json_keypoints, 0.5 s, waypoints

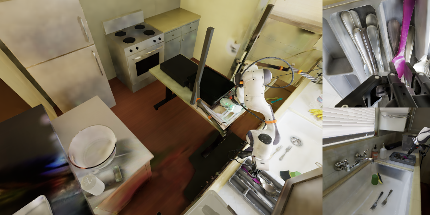R 464 -545 256, 36 -10 -93, 20 98 -3, 20. Camera 283 -1214 1348, -49 39 -78, 63 78 0
{"arm": {"points": [421.6, -532.1, 367.2, 460.3, -564.3, 256.4, 468.3, -524.9, 255.0]}}

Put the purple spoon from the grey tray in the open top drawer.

{"arm": {"points": [420.1, -528.0, 371.8, 457.0, -556.3, 259.3, 465.0, -516.9, 259.2]}}
